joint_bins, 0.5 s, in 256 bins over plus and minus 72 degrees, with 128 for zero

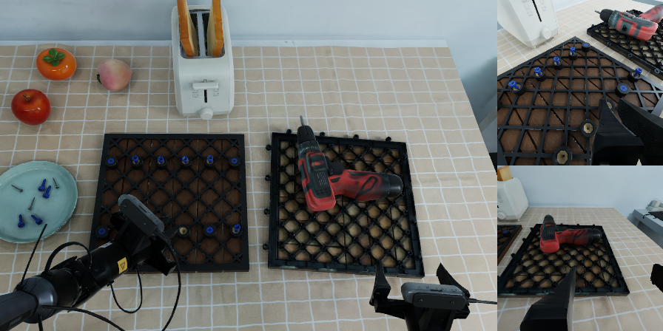R joints -3 0 1 -15 26 11, 168 -331 135, 91 -15 -38, -14 -99 6, 100. L joints -25 90 -23 31 -30 -18, 288 90 83, 58 -57 -57, -71 -70 -2, 18. Camera -3 13 863, 47 -9 -88, -7 -100 7

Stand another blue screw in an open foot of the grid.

128 128 128 128 128 128 255 157 111 139 103 146 141 48
